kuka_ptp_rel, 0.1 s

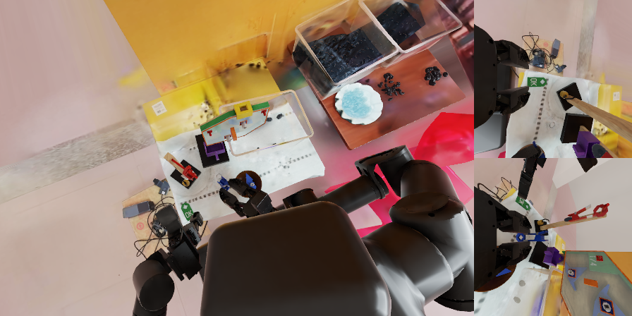R joints 157 -134 -84 -122 -39 -9 -60, 277 3 97, 81 40 -42, 40 -91 -10, 21. L joints 28 34 -11 -140 78 51 67, 239 187 51, 42 3 -91, 7 -100 0, 47. Camera 158 26 900, 24 -13 -96, -45 -89 1

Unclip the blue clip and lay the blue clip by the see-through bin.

R: PTP_REL {A1 0.04, A2 2.93, A3 0.18, A4 -2.36, A5 -2.62, A6 -0.27, A7 0.78}
R: GRIP(0.0)
L: PTP_REL {A1 -0.69, A2 -0.67, A3 -0.96, A4 0.52, A5 -0.56, A6 0.06, A7 0.27}
L: GRIP(48.5)
